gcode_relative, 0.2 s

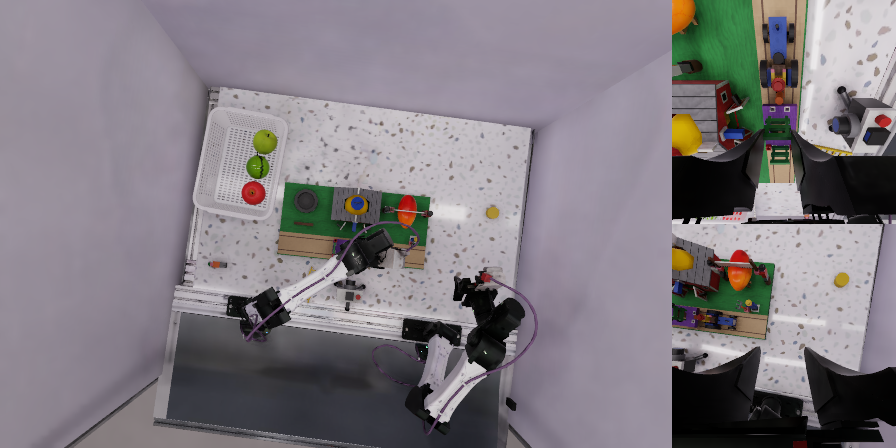R 210 -327 245, 75 17 -64, 16 -98 -7, 56. L 247 -30 124, 3 -33 -95, -100 -3 -2, 35. Camera 274 52 1429, 4 1 -100, 13 -99 -1

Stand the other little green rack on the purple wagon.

T1 G91 G1 X-0.4 Y-0.9 Z0.3 A-0.5 B-0.3 C0.0 S55.7
T2 G91 G1 X0.6 Y0.1 Z0.2 A0.0 B0.0 C0.0 S24.0
